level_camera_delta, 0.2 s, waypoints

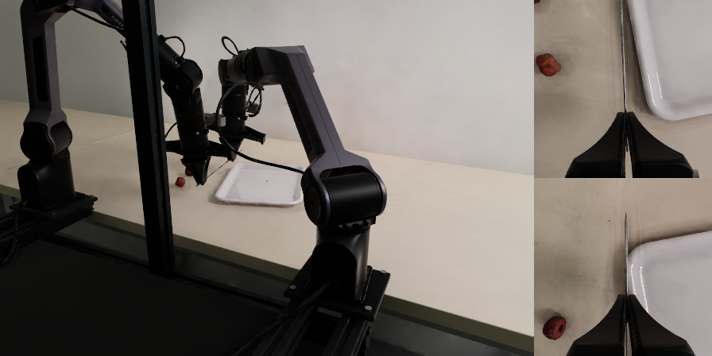R -88 328 1058, -8 96 28, 95 16 -28, 2. L -141 324 881, 7 97 25, 96 0 -28, 2. Camera 380, 0 35 94, 100 0 0

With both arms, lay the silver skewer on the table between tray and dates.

R482501498501488501498 L504504491501487499499
